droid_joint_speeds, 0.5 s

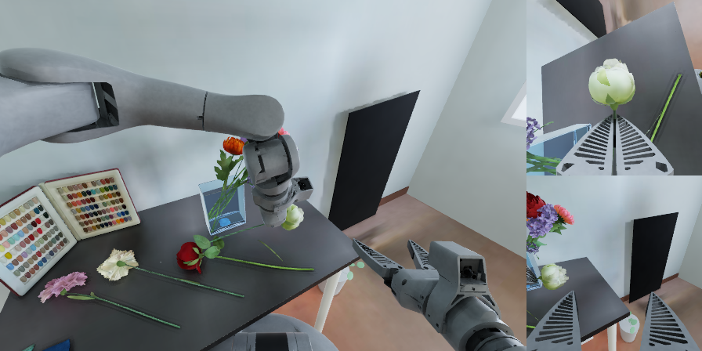R joints -144 1 9 -167 9 -24 2, 215 -258 197, 93 0 -36, -1 -100 -2, 119. L joints -27 24 102 -112 -122 66 54, 352 -6 135, 45 -4 -89, -86 -30 -42, 0. Base. Camera -117 23 602, 84 0 -54, 0 -100 0

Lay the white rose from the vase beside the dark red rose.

[0.00, -0.01, 0.00, 0.00, 0.00, 0.00, -0.01, 0.01, -0.05, -0.49, 0.40, 0.45, -0.02, -0.09, -0.05, 1.00, 0.000, 0.000, 0.000]
